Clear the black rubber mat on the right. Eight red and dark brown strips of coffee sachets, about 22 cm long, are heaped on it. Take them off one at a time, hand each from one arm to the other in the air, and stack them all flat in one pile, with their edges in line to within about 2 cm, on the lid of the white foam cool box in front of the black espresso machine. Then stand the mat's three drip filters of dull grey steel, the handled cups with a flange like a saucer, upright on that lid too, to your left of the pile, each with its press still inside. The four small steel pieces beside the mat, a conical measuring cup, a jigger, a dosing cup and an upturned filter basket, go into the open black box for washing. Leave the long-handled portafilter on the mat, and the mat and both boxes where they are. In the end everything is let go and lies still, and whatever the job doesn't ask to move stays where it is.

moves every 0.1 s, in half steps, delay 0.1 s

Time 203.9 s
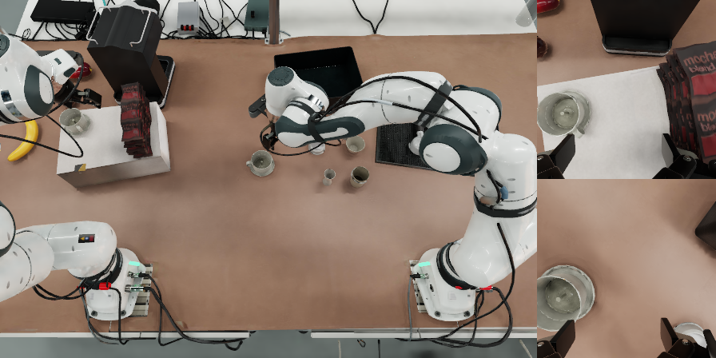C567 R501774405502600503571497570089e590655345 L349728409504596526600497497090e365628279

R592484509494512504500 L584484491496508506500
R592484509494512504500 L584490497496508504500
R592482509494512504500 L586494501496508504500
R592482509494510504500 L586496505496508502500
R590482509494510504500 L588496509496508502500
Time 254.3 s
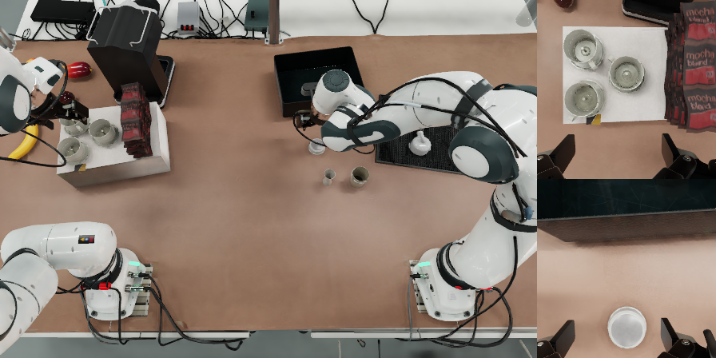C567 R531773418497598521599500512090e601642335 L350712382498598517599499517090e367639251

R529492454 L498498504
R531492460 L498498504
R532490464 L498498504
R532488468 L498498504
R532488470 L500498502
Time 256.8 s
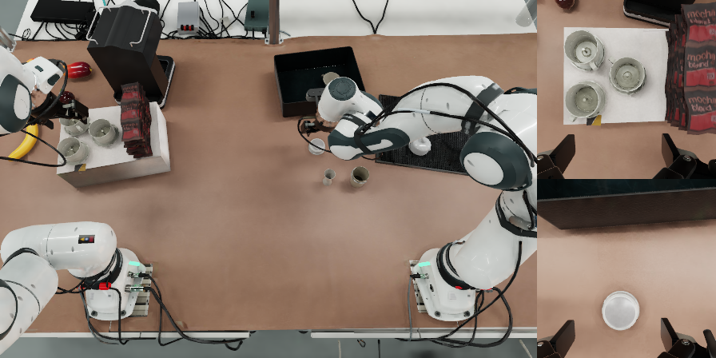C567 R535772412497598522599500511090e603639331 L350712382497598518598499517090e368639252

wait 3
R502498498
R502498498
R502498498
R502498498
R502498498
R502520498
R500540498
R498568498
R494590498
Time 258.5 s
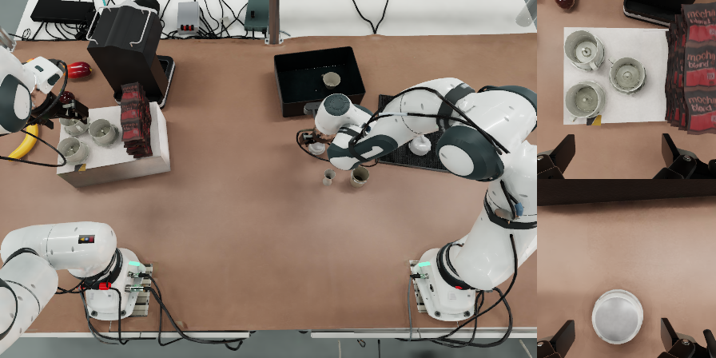C567 R535790411498598521599499512090e597646338 L350712382497598518598499517090e368639252

R498532506
R498520504
R496512504
R496506504
R496502506
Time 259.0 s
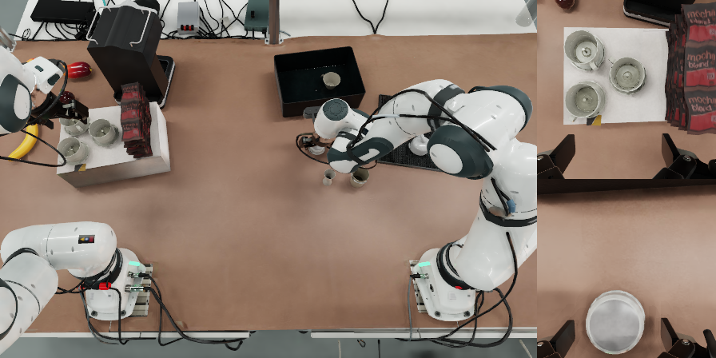C567 R535795411498598521599499512090e594649341 L350712382497598518598499517090e368639252

R498502506
R498502506
R498504504
R498504502
R498504500
hold
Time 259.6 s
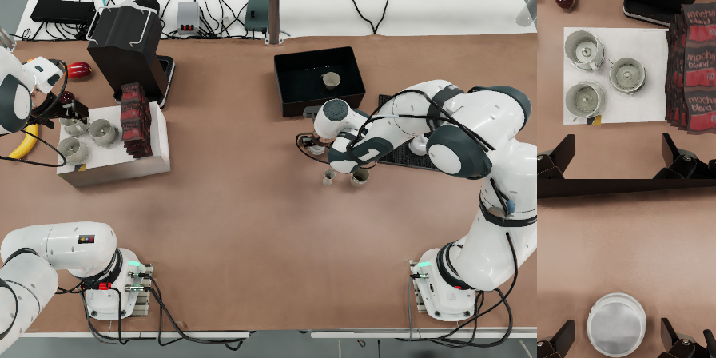C567 R534795411497598522599500511090e594649341 L350712382497598518598499517090e368639252

hold
R500498502502500498484
R500498502502500498484
R500496500500500500477
R500494498500500500491
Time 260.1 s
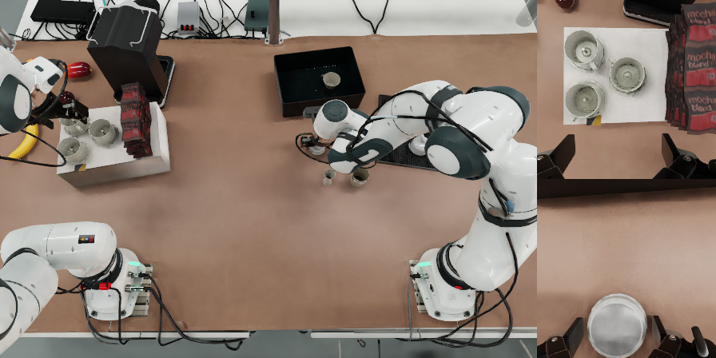C567 R534795412498597522599500511074e593649340 L350712382497598518598500517090e368639252

R502492500500500500486
R502490500500500500493
R502488498498500500485
R504486498498500500489
R504484496498500500460
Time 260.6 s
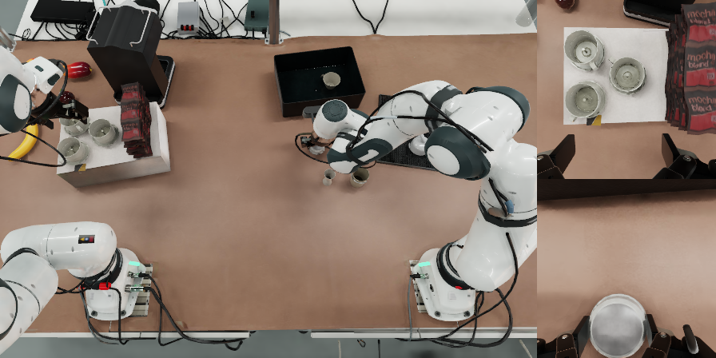C567 R534795412498597523599500511063e593649340 L350712382497598518598500517090e368639252

R504482496498500500460
R506460494498500500460
R506438494
R508412492
R510390488
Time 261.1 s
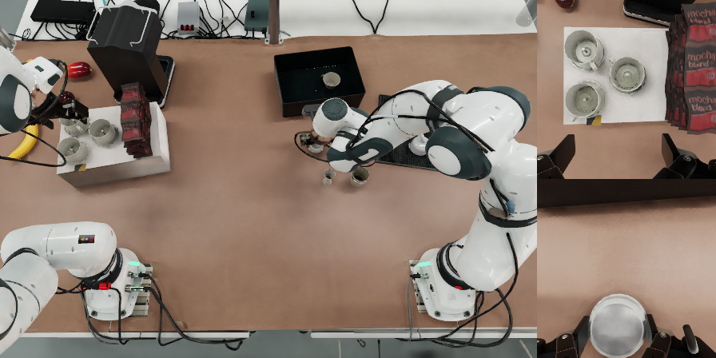C567 R533792413497597524599500511063e594648340 L350712382497598518598500517090e368639252

R512408484
R514434480494498498490
R516464476494498498490
R518484472492498498490
R518492472492498500490
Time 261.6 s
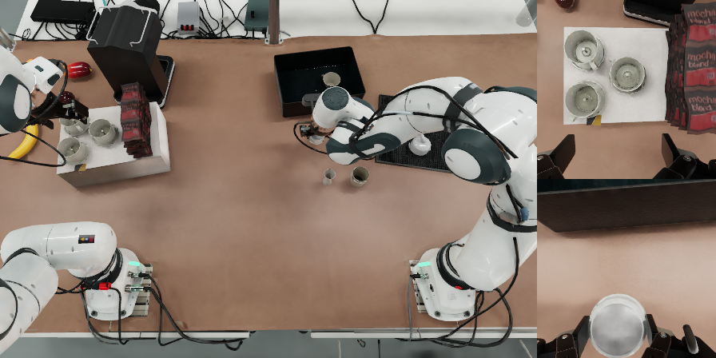C567 R532781415498597526599500510063e598643335 L350712382497598518598500517090e368639252

R516490472492498500490
R514486478494496500490
R510484484
R506486492
R502492496
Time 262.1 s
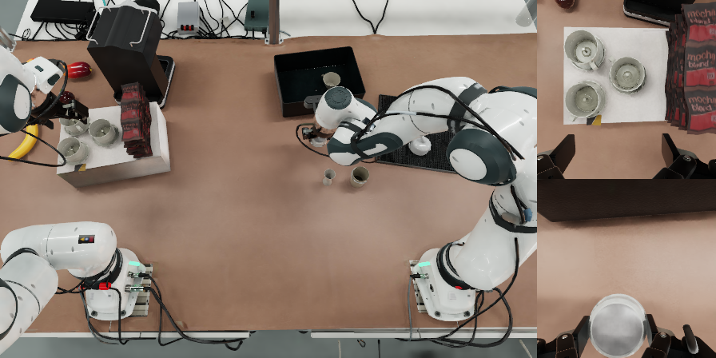C567 R534780412498597522599500511063e600642334 L350712382497598518598500517090e368639252

hold
R498504502
R498506504
R496506504
R496506504
R496506504
R496506504
R496506504
R496506504
R496506504
R496478508
R494450512
R492428530
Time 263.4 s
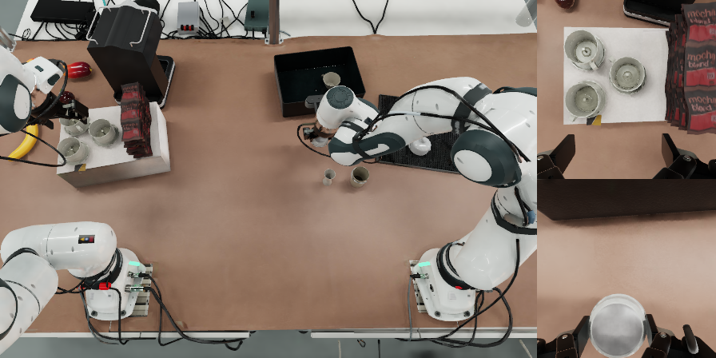C567 R535779411497597522599500512062e601641333 L350712382497598518598500517090e368639252

R491414544
R493420564
R493436576
R491458586
R487474590500498498490
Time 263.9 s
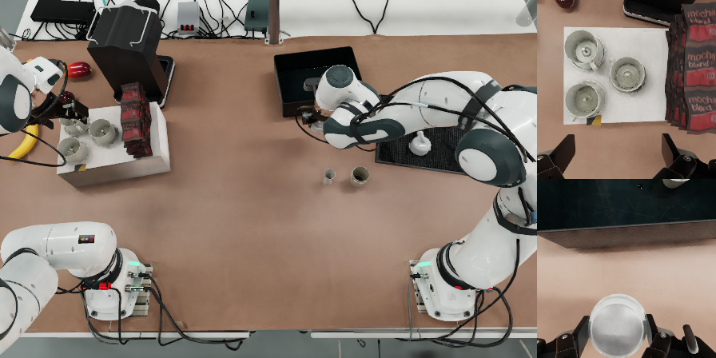C567 R533767421497597523599500512062e602641334 L350712382497598518598500517090e368639252

R479490596
R473498600
R471502604
R471502606498498500490
R470500608
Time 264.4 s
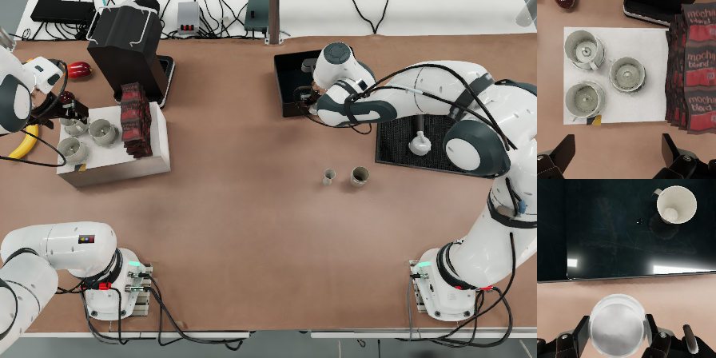C567 R531764437497597523599500513062e600646340 L350712382497598518598500517090e368639252

R472498608
R472498608498498500490
R470500608
R470500608500496500490
R471502606
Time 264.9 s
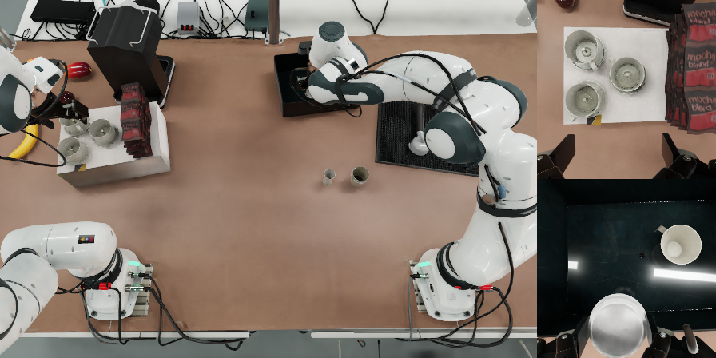C567 R529763454497598522599500514062e597655350 L350712382497598518598500517090e368639252

R475502580
R475502574
R477502566
R479498562
R481498556
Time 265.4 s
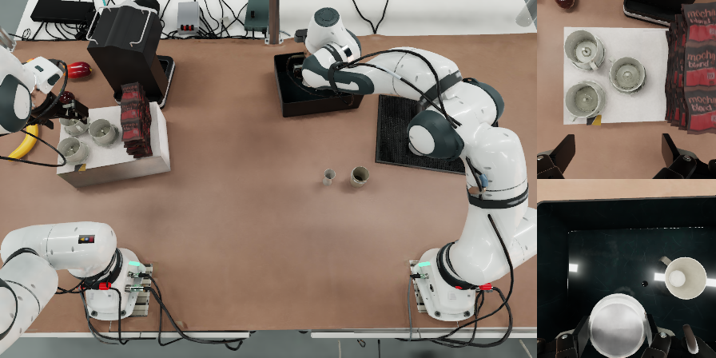C567 R526764467497598522599500515062e594666358 L350712382497598518598500517090e368639252

R483498550
R483498542
R485498536
R486498532
R488498532
